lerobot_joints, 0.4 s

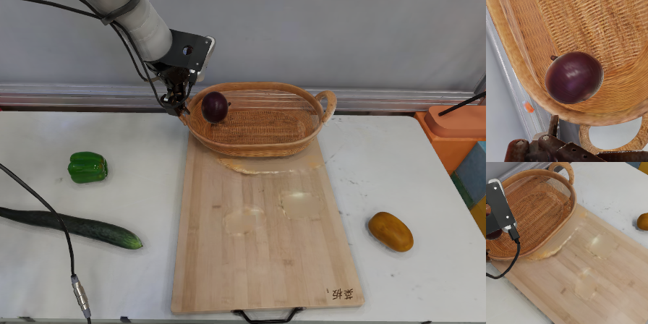R joints -113 -66 298 -93 126 45 130, 656 155 163, 49 -3 -87, -87 -3 -49, 92. Camera 97 -188 629, 63 24 -74, 36 -93 1
{"j1.pos": -112.9, "j2.pos": -66.5, "j3.pos": 298.5, "j4.pos": -93.3, "j5.pos": 126.4, "j6.pos": 45.0, "j7.pos": 130.3, "grip.pos": 100}

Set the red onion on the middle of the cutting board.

{"j1.pos": -117.4, "j2.pos": -71.2, "j3.pos": 298.9, "j4.pos": -88.7, "j5.pos": 125.2, "j6.pos": 44.0, "j7.pos": 131.6, "grip.pos": 100}
